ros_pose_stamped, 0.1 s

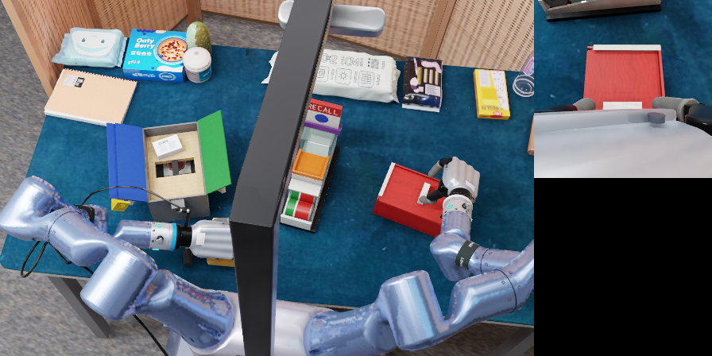R 427 -309 125, 18 61 -77, 96 -27 1, 56, tips -23 69 136, -29 142 136, -29 83 76, -47 87 73, -63 88 64. L 256 142 47, 27 -3 -96, -10 -100 0, 58, tips 33 70 137, 38 147 134, 36 85 76, 53 87 71, 71 91 66. Camera -339 -48 1463, 48 7 -87, 15 -99 0
right_pose: {position: {x: 0.4273, y: -0.3095, z: 0.1246}, orientation: {x: -0.749, y: -0.568, z: -0.275, w: 0.202}}
right_gripper: {position: 0.0555}
right_thumb: {thumb_x: -0.0233, thumb_y: 0.0689, thumb_z: 0.1363}
right_index: {index_x: -0.0291, index_y: 0.1418, index_z: 0.1358}
right_middle: {middle_x: -0.0294, middle_y: 0.0834, middle_z: 0.0764}
right_ring: {ring_x: -0.0472, ring_y: 0.0867, ring_z: 0.0731}
right_little: {little_x: -0.0635, little_y: 0.0880, little_z: 0.0643}
left_pose: {position: {x: 0.2556, y: 0.1424, z: 0.0468}, orientation: {x: 0.989, y: -0.049, z: 0.138, w: 0.006}}
left_gripper: {position: 0.0575}
left_thumb: {thumb_x: 0.0332, thumb_y: 0.0704, thumb_z: 0.1368}
left_index: {index_x: 0.0382, index_y: 0.1467, index_z: 0.1342}
left_middle: {middle_x: 0.0358, middle_y: 0.0846, middle_z: 0.0763}
left_ring: {ring_x: 0.0530, ring_y: 0.0869, ring_z: 0.0713}
left_little: {little_x: 0.0705, little_y: 0.0910, little_z: 0.0657}

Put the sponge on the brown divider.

right_pose: {position: {x: 0.4271, y: -0.3096, z: 0.1244}, orientation: {x: -0.749, y: -0.567, z: -0.275, w: 0.202}}
right_gripper: {position: 0.0606}
right_thumb: {thumb_x: -0.0233, thumb_y: 0.0698, thumb_z: 0.1362}
right_index: {index_x: -0.0291, index_y: 0.1410, index_z: 0.1357}
right_middle: {middle_x: -0.0293, middle_y: 0.0834, middle_z: 0.0763}
right_ring: {ring_x: -0.0471, ring_y: 0.0867, ring_z: 0.0730}
left_pose: {position: {x: 0.2561, y: 0.1401, z: 0.0529}, orientation: {x: 0.989, y: -0.049, z: 0.140, w: 0.009}}
left_gripper: {position: 0.0505}
